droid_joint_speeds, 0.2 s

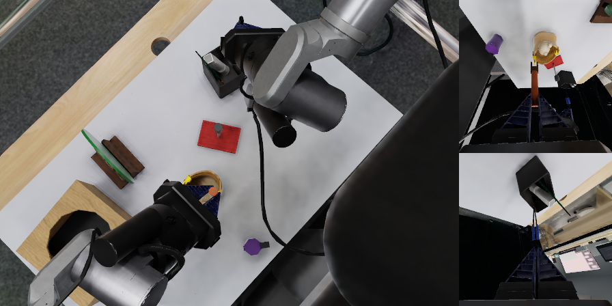R joints -71 -47 103 -113 -17 88 -117, 410 -227 190, 60 -29 -75, 63 75 21, 6. L joints -67 63 -96 -120 69 25 -73, 239 35 193, -2 -54 -84, 100 -3 0, 15. Camera 176 60 995, 11 -12 -99, -74 -68 0

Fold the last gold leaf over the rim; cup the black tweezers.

[0.12, 0.20, 0.02, 0.26, 0.09, -0.05, 0.05, 1.00, 0.00, 0.00, 0.00, 0.00, 0.00, 0.00, 0.00, 1.00]
